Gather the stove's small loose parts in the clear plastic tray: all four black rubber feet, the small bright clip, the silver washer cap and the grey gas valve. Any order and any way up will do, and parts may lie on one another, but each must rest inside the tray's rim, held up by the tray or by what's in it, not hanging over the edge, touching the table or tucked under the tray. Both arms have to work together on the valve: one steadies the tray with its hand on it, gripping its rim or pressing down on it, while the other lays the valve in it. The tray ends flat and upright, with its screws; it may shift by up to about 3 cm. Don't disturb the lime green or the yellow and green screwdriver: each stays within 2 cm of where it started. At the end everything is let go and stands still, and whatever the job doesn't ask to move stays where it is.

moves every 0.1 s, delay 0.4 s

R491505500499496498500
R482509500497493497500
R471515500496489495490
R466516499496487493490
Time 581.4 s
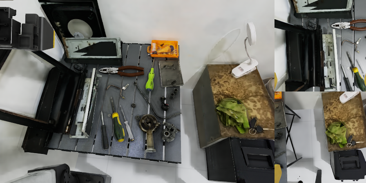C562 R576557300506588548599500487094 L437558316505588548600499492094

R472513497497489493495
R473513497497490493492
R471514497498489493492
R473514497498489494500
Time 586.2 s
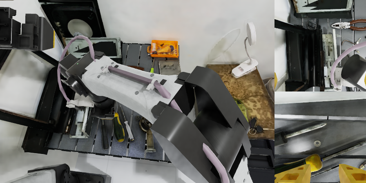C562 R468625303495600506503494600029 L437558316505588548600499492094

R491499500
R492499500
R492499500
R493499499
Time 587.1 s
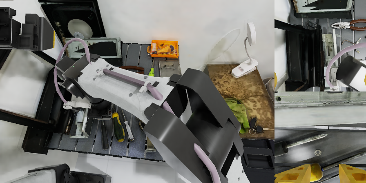C562 R465626303494600507501494600029 L437558316505588548600499492094

hold
R500504499499500499500
R501508498498500498500
R502513497497500496500
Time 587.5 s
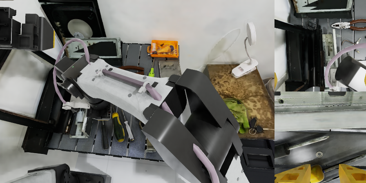C562 R464626302494600506501494600029 L437558316505588548600499492094

R504515496496500495500
R503511497497500497500
R504509497498501497500
R504508498498501498500
R504509497498501497500
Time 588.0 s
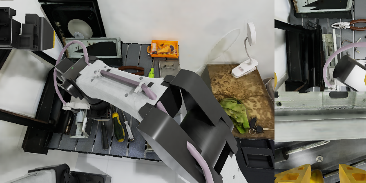C562 R464629302495600504501496600029 L437558316505588548600499492094

R504509497498501497500
R504508498498501497500
R504507498
R504505498
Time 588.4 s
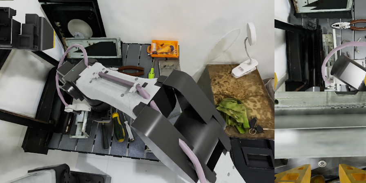C562 R464632302497600502501498600028 L437558316505588548600499492094

R504505498
R505507497498501497500
R505507497498501497500
R505506498
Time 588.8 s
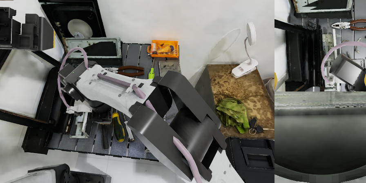C562 R465634301499600501501499600028 L437558316505588548600499492094

R503502499499501499495
R503501499499501499495
R503501499499501499494
R504501499500501499494
R504501499500501499494
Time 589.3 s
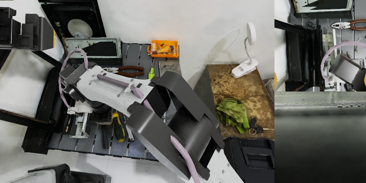C562 R465636301500600500501500600027 L437558316505588548600499492094

R503501499500500499494
R504502499499500499494
R503501499500500499495
R503501499500500499495
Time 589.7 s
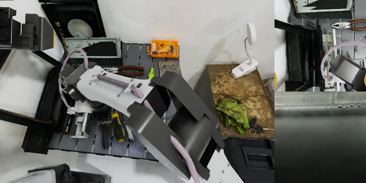C562 R465636301500600500501500600018 L437558316505588548600499492094

R503502499500500499495
R503501499500500499495
R503501499500500499495
R503501499500500499495
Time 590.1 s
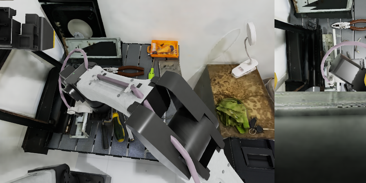C562 R465636301500600500501500600011 L437558316505588548600499492094

R503501499500500499507
R503501499
R503501499
R503501499
R503501499
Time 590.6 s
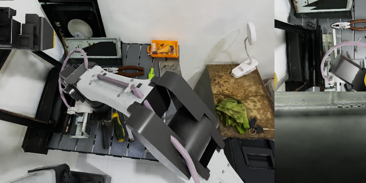C562 R465636301500600500501500600008 L437558316505588548600499492094

R503501499
R503501499
R503501499
R503499499
R502496500
R500489501501500501500
R498482502503500503500
R497469507503502504500
R498455511503504504500
R506453522505508505500
R510456533507512508500
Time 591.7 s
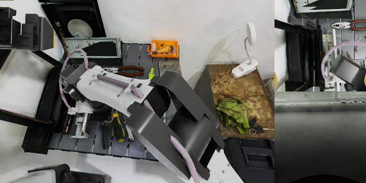C562 R465636300501600499501501600008 L437558316505588548600499492094

R522461539506515507500
R517468530506511506500
R518472527505511505500
R522475526505511504500
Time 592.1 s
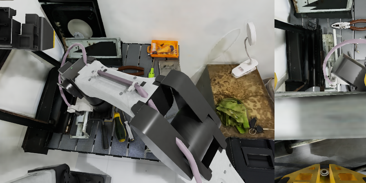C562 R468631301503600498505502600008 L437558316505588548600499492094

R528477528505512504500
R524479525505511503500
R525479526505511503500
R526480528505511503500
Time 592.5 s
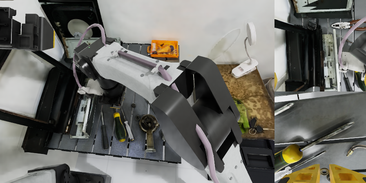C562 R475626310501600499517501599008 L437558316505588548600499492094

R530480530505512503500
R524480526505510503500
R525480526505511503500
R526481528506512503500
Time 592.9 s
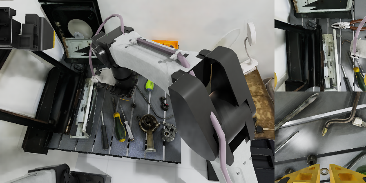C562 R485625317501600499530501595008 L437558316505588548600499492094

R529482531506513503500
R524482527506510503500
R525483528506511503500
R525484531506511503500
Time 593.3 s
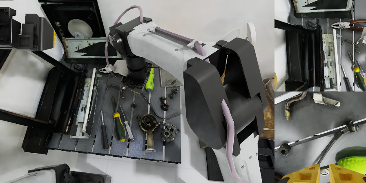C562 R495625324501600499542501591008 L437558316505588548600499492094

R528486534506512503500
R522486531506510503500
R521494528505510502500
R518500526504509501500
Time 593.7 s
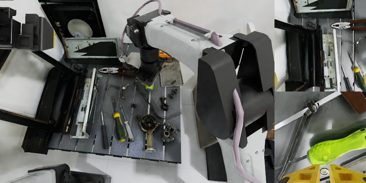C562 R505625330501600499553501585008 L437558316505588548600499492094

R517503524503509501500
R517502523503508501500
R515499522504507501500
R508496519504505501500
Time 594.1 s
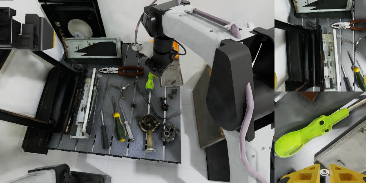C562 R514623338499600502562499578008 L437558316505588548600499492094

R505498517504503501500
R504499516504502501500
R506501515504502501500
R506501516504503501500
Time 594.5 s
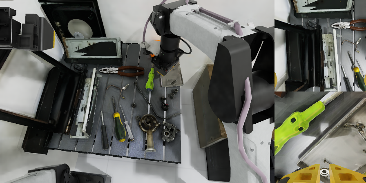C562 R519625341500600502568499573008 L437558316505588548600499492094

R506502515503502501500
R506503513502502501500
R504501514503502501500
R502497513504501501500
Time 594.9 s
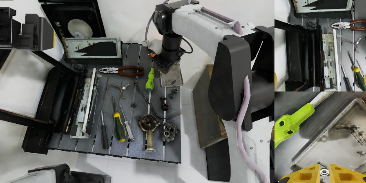C562 R521626343499600503570499572008 L437558316505588548600499492094

R500495513504501501500
R499495512504500501500
R499495512504500501500
R499495511504500501500
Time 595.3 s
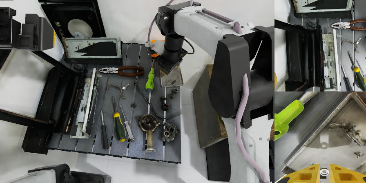C562 R523628344500600501571499571008 L437558316505588548600499492094

R500496509503500501500
R501498506
R501499504
hold
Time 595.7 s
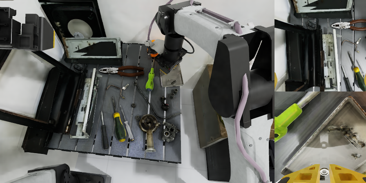C562 R523628345499600502571499570008 L437558316505588548600499492094

hold
hold
hold
R500502501
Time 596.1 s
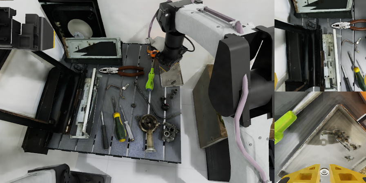C562 R523627347499600505572498570008 L437558316505588548600499492094

R500505502499500499500
R500505502
R501507501
R502507499498500499500
R502507498497500499500
R502508498497500499500
R502508497497500499500
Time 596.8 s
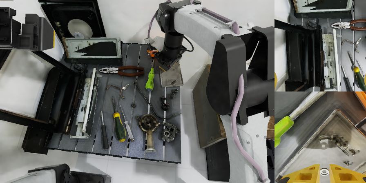C562 R522628348498600505572497570008 L437558316505588548600499492094

R502507496497500499500
R502507496497500499500
R502508496497500499500
R502506496
